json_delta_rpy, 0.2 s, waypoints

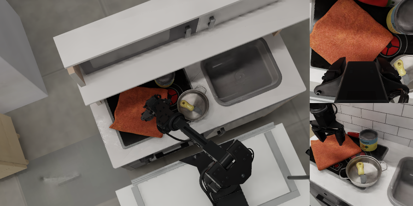R 251 104 76, 15 2 -99, 21 -98 1, 56. Camera 47 179 1339, 18 -6 -98, -37 -93 -1

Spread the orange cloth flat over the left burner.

{"arm": {"position": {"x": 0.0, "y": 2.1, "z": 4.1}, "rotation": {"roll": 0.4, "pitch": -0.8, "yaw": 1.1}}}
